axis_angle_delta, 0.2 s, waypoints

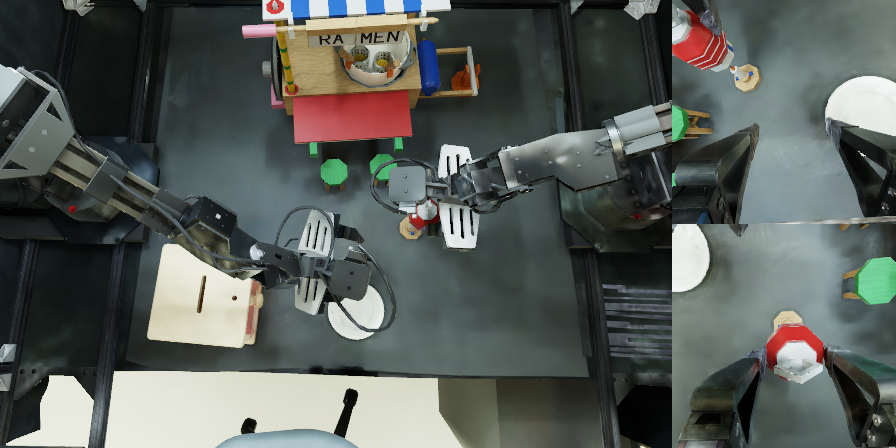R -56 -112 114, 0 32 -95, 100 1 1, 47. L -132 4 91, 11 -66 -74, -95 15 -28, 59. Camera -239 26 818, 22 1 -97, 2 -100 -1

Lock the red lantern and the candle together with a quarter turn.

right position: -0.1 0.6 -0.7; rotation: 0.95 -0.25 0.20 0.8; gripper: 3.7
left position: 0.6 -1.0 -0.9; rotation: -0.62 -0.06 0.78 9.0; gripper: 6.0
